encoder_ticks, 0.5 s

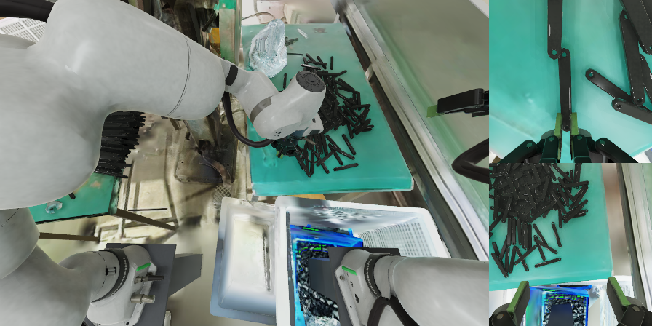R joints -4 -62 -7 -161 -4 126 -5, 346 -447 375, 45 -3 -89, 0 -100 3, 91. L joints -31 36 -24 -102 20 134 -28, 402 -131 69, 2 1 -100, -58 -82 -2, 12. Camera 67 6 690, 43 0 -90, 1 -100 0
2002,1344,1973,219,2001,3478,1987,91,1699,2452,1779,882,2280,3570,1730,12

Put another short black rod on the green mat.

2002,1344,1973,219,2001,3478,1987,91,1732,2357,1749,815,2231,3549,1752,0
